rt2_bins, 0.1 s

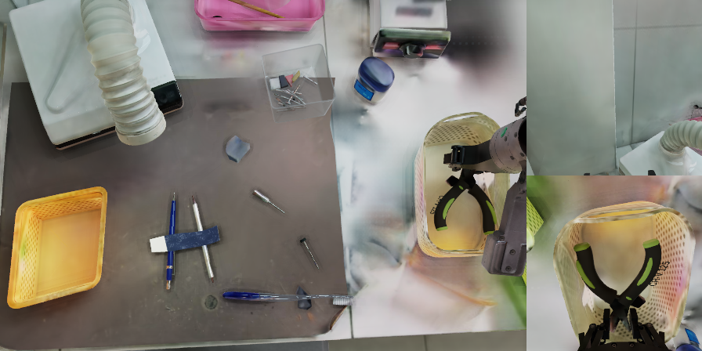R 372 -355 78, 15 -3 -99, 17 99 0, 24. L 464 340 239, 93 -24 -29, -25 -97 0, 71. Camera 156 -12 856, 26 -7 -96, -5 -100 6

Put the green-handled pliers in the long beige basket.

0 128 128 123 128 128 128 255 128 128 128 128 128 128 0
